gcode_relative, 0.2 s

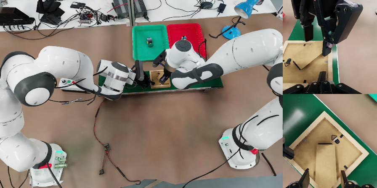R 378 -168 118, 12 12 -99, 70 -71 0, 56. L 364 -88 109, -1 -79 -61, -100 1 0, 0. Camera -191 1 1083, 45 -2 -89, -8 -100 -2

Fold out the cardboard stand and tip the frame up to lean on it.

T1 G91 G1 X-0.1 Y-0.4 Z-5.1 A0.0 B0.0 C0.0 S56.1
T2 G91 G1 X-0.6 Y-0.3 Z-1.6
